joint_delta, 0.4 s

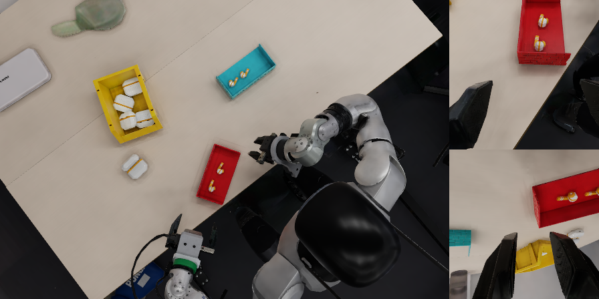R joints -48 -42 39 -44 -50 -33 87, 213 -20 86, 43 35 -83, -33 92 22, 31. L joints 27 52 31 -24 -27 12 -65, 173 208 65, 43 -68 -60, -85 -52 -2, 82. Camera 225 67 952, 4 -4 -100, -68 -74 0

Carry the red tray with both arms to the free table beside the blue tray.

R373563679531423509546499 L481509465485500513504500
